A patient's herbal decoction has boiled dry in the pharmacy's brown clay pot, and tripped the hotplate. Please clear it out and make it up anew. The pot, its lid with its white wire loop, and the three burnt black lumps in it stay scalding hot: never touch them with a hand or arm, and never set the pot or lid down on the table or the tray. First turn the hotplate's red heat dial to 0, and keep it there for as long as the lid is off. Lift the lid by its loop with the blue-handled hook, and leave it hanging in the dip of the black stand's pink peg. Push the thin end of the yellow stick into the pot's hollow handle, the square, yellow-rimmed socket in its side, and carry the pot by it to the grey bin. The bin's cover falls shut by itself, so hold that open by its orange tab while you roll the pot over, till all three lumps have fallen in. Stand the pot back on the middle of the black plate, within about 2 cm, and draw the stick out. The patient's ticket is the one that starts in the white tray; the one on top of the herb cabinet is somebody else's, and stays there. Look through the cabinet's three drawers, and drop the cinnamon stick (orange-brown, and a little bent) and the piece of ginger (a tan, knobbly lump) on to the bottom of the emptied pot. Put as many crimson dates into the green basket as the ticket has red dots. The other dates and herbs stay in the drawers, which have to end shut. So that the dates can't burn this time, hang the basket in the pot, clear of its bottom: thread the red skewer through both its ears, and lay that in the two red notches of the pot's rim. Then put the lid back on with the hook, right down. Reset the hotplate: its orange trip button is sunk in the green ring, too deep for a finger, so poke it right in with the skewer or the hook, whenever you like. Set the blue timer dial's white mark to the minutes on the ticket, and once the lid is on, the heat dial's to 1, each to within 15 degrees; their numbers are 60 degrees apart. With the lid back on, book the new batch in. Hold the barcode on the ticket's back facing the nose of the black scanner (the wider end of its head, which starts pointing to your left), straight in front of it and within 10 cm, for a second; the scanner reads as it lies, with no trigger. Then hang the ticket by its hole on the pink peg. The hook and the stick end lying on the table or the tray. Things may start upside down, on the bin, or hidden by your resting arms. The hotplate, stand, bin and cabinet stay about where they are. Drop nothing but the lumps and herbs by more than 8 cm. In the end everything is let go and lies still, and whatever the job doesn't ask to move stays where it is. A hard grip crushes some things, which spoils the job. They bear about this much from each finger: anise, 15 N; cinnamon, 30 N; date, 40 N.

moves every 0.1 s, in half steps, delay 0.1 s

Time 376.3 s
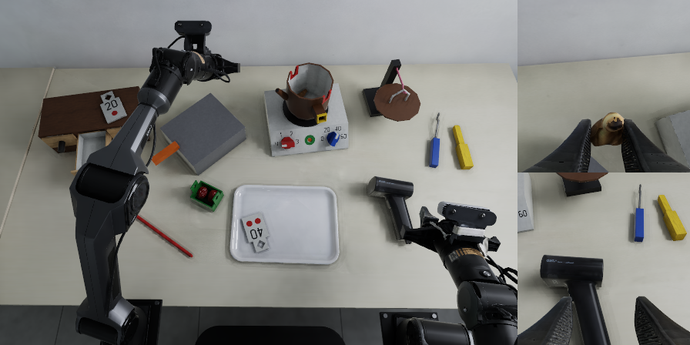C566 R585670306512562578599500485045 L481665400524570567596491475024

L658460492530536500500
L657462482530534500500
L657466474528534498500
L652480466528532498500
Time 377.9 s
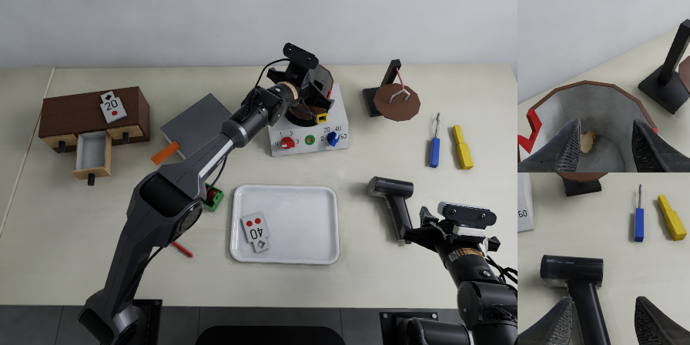C566 R585670306512562578599500485045 L531667388552551569580499440039

L500490502
L500494500
L500494500
L500494500
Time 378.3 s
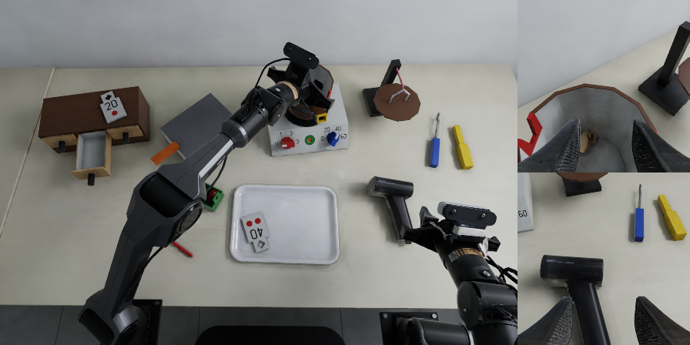C566 R585670306512562578599500485045 L531666388552550569580499440039

L500496500
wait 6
L496496492
L489494487
L466490470498498502500
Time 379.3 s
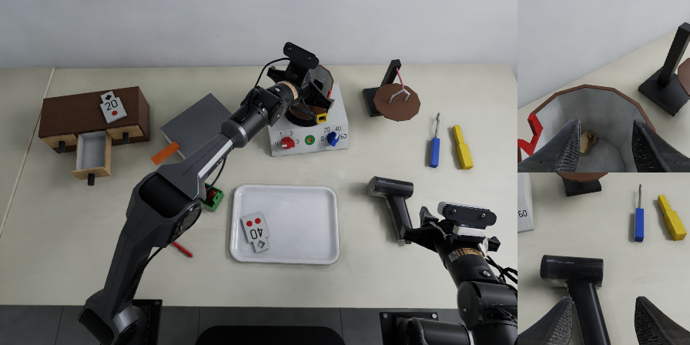C566 R585670306512562578599500485045 L530666387552550569580500440039

L445488457
L405496480496490506500
L370502508495484508500
L344510532493478510500
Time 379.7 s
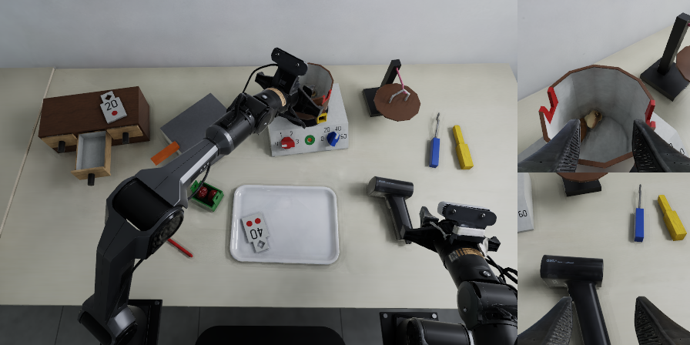C566 R585670306512562578599500485045 L519663382549552570581502442039

L334518538491476511500
L335522528487476511500
L337524518487476511500
L338528506485476511500
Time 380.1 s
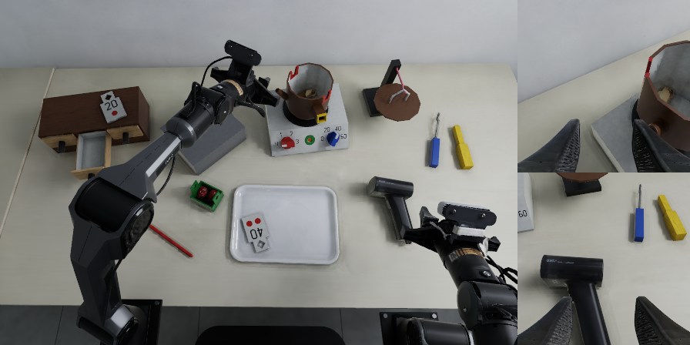C566 R585670306512562578599500485045 L488665389534558574589505455039

L338530498483476509500
L339530486483476509500
L338530478480478507500
L342530466480478505500
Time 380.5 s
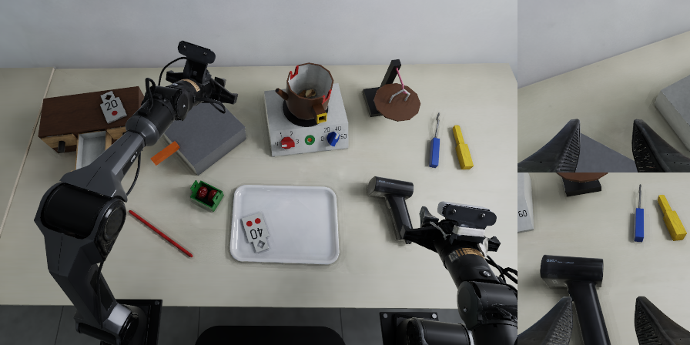C566 R585670306512562578599500485045 L465667388523564574593507465039

L345532458480478505500
L348534445480476503500
L352534437480478503500
L357534427480478501500
